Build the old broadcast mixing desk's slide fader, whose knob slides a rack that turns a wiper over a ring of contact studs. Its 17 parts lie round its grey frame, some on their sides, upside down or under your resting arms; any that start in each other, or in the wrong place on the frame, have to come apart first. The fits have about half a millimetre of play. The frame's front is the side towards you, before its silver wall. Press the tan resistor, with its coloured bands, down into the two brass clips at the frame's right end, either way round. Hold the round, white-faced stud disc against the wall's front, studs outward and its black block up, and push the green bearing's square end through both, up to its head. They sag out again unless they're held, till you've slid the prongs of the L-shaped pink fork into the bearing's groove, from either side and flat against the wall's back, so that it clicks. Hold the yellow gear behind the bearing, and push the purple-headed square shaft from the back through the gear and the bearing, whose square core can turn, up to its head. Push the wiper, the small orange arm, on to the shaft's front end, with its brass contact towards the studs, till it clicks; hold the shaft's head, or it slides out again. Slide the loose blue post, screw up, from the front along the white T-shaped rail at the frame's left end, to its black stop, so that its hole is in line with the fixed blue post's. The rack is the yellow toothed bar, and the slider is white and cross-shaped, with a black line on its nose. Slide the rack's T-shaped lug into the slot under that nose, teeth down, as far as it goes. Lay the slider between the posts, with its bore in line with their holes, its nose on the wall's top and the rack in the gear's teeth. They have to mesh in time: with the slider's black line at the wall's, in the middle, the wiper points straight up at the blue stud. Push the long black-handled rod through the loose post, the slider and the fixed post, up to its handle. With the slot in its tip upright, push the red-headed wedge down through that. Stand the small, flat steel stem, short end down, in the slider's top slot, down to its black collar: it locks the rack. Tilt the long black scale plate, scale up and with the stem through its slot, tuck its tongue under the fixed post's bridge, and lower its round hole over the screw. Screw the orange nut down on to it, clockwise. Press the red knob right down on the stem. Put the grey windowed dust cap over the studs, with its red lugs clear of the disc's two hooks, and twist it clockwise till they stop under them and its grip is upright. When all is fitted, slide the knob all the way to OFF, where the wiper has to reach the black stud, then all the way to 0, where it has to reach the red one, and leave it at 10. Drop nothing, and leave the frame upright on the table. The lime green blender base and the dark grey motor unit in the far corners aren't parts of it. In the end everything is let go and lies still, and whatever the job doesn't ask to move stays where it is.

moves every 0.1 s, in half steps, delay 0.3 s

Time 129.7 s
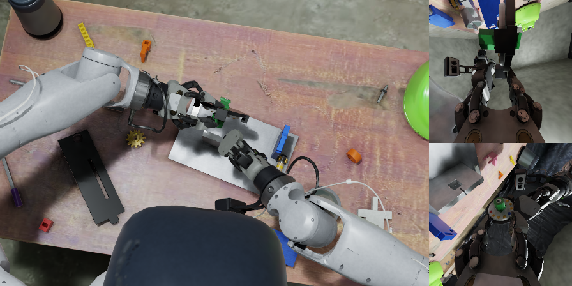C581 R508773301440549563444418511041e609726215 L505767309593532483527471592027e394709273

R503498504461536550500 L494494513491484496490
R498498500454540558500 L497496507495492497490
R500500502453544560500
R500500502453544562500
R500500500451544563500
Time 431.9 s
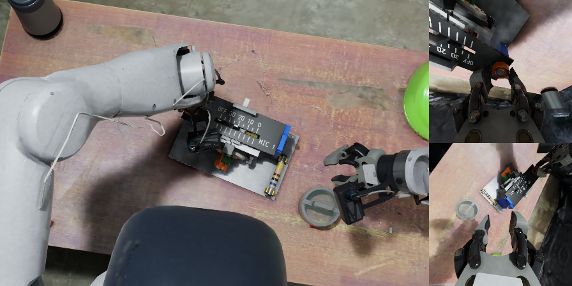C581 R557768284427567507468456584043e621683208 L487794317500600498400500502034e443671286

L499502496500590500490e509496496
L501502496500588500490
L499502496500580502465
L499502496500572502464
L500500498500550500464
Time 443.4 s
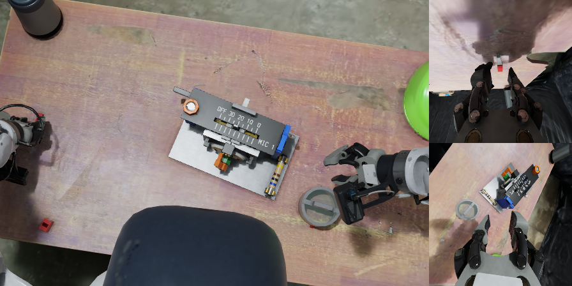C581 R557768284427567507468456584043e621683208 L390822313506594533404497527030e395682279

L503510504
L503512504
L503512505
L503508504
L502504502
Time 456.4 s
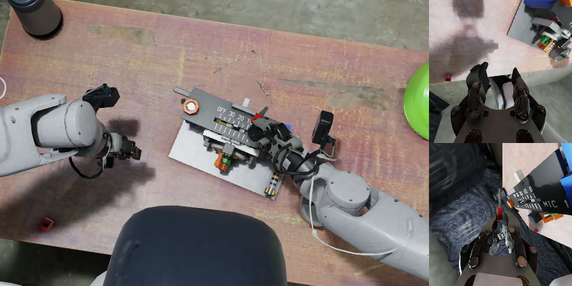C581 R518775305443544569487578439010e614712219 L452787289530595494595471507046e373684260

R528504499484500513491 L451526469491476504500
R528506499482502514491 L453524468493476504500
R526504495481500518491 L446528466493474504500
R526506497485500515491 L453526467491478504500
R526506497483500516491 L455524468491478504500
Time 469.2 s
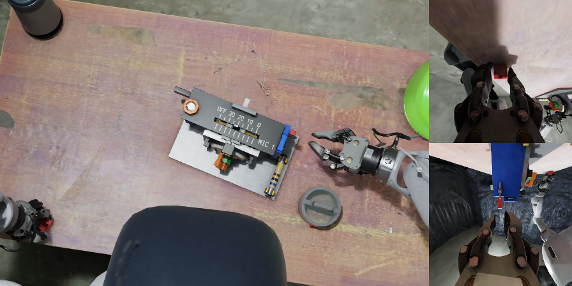C581 R548785299412534534463499407018e613716219 L399825254524597491546497588029e361688236

L500502498
L500500498
L500500498
L498502498
R485488495504494501515 L500480500
R471476489509488502515 L502458500
R454456485513480506509 L529448515513506491490
R443444479516474507500 L552450524521514484490
R441442481516474507500 L557456519521514482490
R442446483515474505500 L553464520521512484490
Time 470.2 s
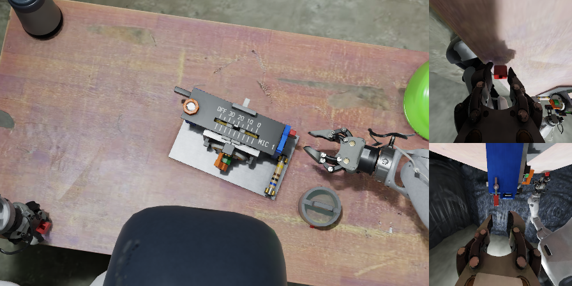C581 R545782297410532530470502405031e613715220 L399820253524597492548496588029e360686232

R450452485515478505500 L544470516518510486490
R450450485515478505500 L544470514518512486490
R447450482515478505500 L548468517519514484490
R448450486514478507500 L545470513516512487490
R448454484514478507500 L544470516518512486490
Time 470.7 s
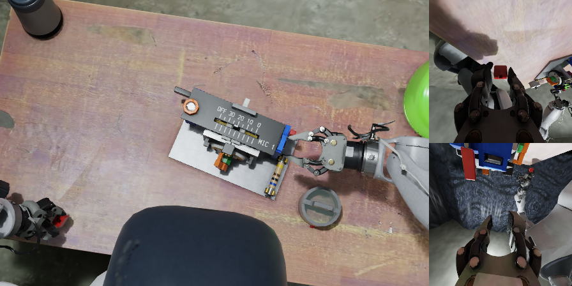C581 R532769291404525513491514401032e613713223 L413810258537593505556473579029e359682224

R444452483515476505500 L551466519521512484490
R450458483513478506500 L541470512516510487490
R448460484516478507500 L545470511516512487490
R441462479518474507500 L552464516521514484490
R450468483513478506500 L543472512516512487490
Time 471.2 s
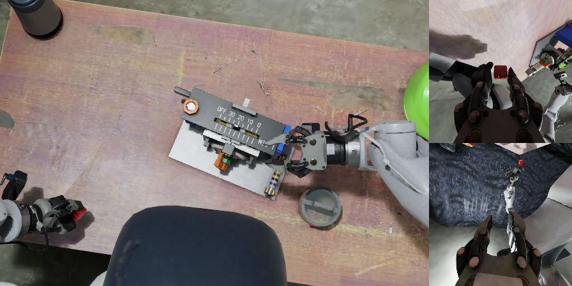C581 R520758285402520496510526404032e611713228 L425802262551585515559453566029e358681221

R452474485511482504500 L543472510516512487490
R447476482511480504500 L554464516521516484490
R456478484509484504500e483492530 L541474510514512487490
R465490489505494503500e490492520 L541474512516510487490
R469500490 L554466516521514484490
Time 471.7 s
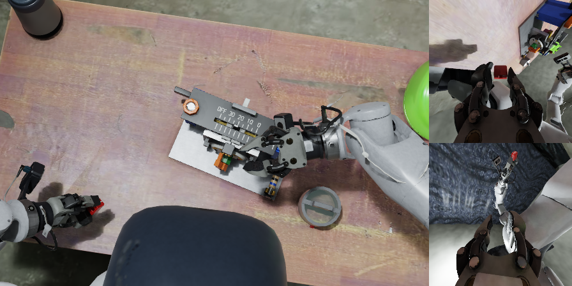C581 R508751280404518478527539412032e607713235 L439792266565573523558433547029e358681222

R476500491 L543474510516512489490
R489498494 L541474510516512489490
R495500497 L552466514521514484490
R496500499 L541474512516512487490
R496500499 L541474510514512487490
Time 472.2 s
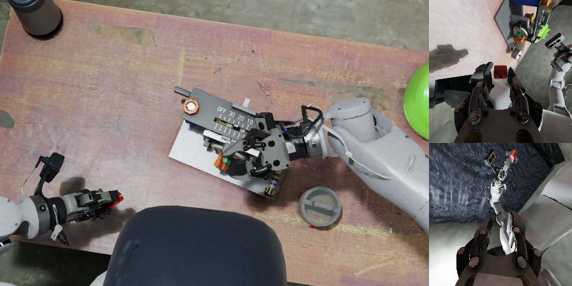C581 R502750278405518476529541414032e605712238 L451784269575560526553421530029e359683226

R496500499 L552466516521514484490
L541474512516512489490
Re500490508 L539474513516512489490
Re500490508 L552464516521514484490
L541474512516512489490e508520519
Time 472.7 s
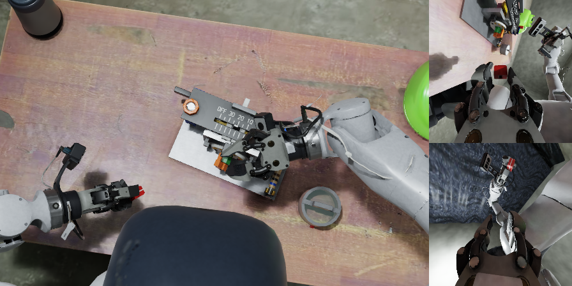C581 R502750278405517476529541414032e605712238 L463776272585546525544411511029e360686233

L541474512516512489490e508522519
L549468513521514484490
L541474510516512487490
L541476512516512489490
L552466516521514484490
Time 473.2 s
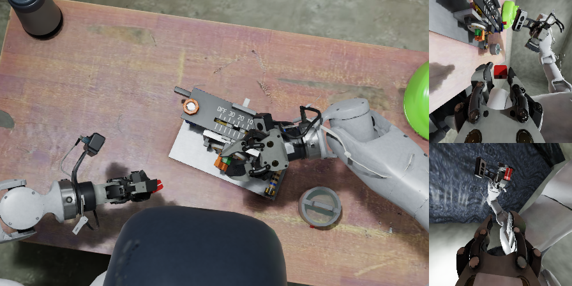C581 R502750278404517476529541414032e605711239 L475767275593529521531406490029e363690240

L543470512516510487490
L539474513516510489490
L546470515520514486490
L544472514518512486490
Re499490506 L533476512514508489490e516520517
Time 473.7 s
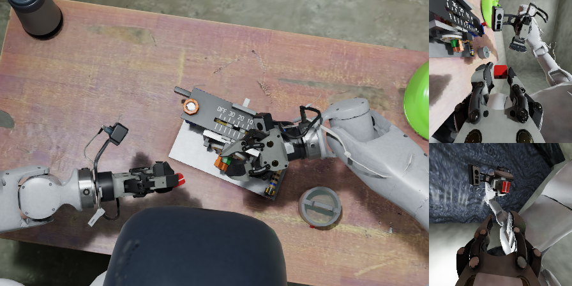C581 R502750278404517476529541414032e605711239 L485761277597517515520405476029e367695248

Re500488508 L529480511513508491490e513518512
L524484508509506494490
L519488504507506495490
L515490505507504495490
L511494506505502497490
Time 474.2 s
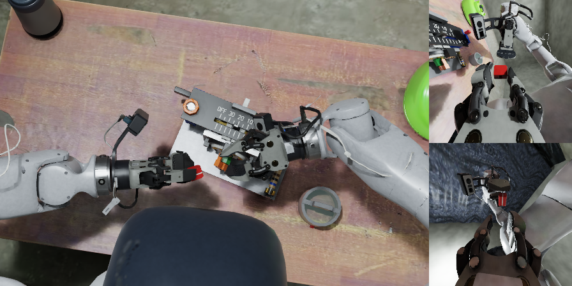C581 R502750278404517476529541414032e605710240 L495753280600505507507408461029e371700254

L511494502504504497490
L511492504504504497490
L511492504505502497490
L511490504505502497490
L509494504
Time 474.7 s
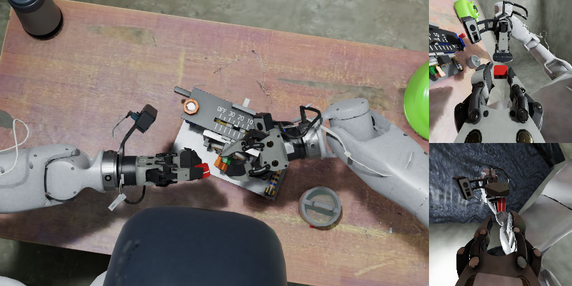C581 R502750278404517476529541414032e605710240 L498752281600501504503410457029e373701257

L505496503
L502498502
hold
hold
hold
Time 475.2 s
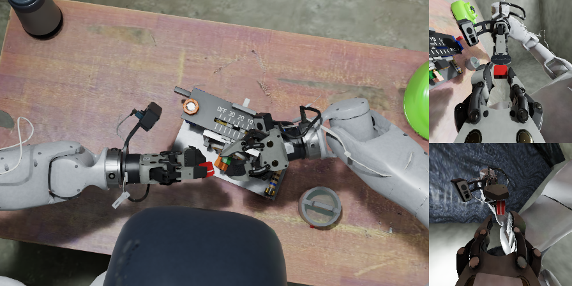C581 R502750278404517476529541414032e605710240 L499750281600500503501411455029e374702258

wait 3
R489502494500498500500
R478504492
R480504492
R484504493
R487504494
R485502495
R489502498
R489502498
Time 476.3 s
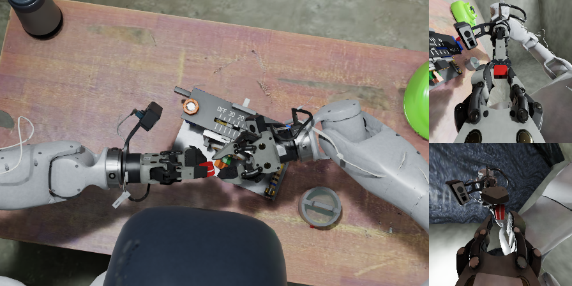C581 R498750276405517475530541414032e604710241 L499750281600500503501411455029e375702258

R487502498
R485502495
R491502498
hold
R500502500500500502468
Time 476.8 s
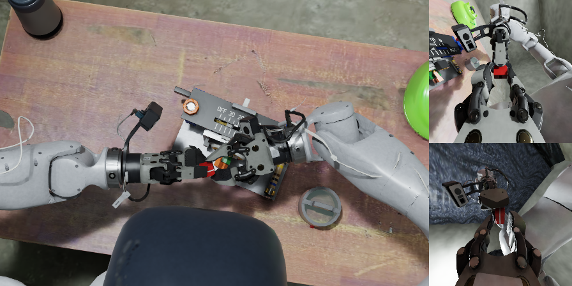C581 R494750275405517475530541414032e603711242 L499750281600500503501411455029e375702258

R500502500500500502469
R500502502500500500481
R500502500500500498481
R500502500500500498481
hold
